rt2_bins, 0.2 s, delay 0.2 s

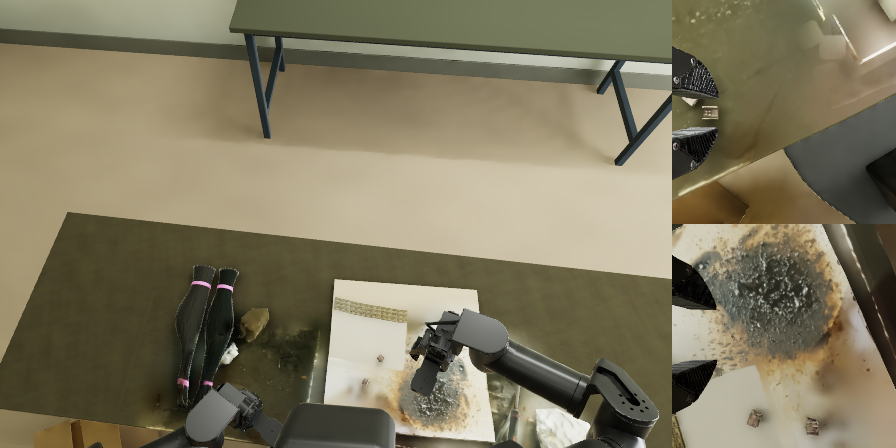R 321 -242 137, 0 -1 -100, 47 88 -1, 45. L 198 223 29, 0 0 -100, -83 55 0, 26. Camera 27 4 1374, 50 0 -87, 0 -100 1

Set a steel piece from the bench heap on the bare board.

0 128 128 128 128 128 128 144 126 125 126 128 128 128 194
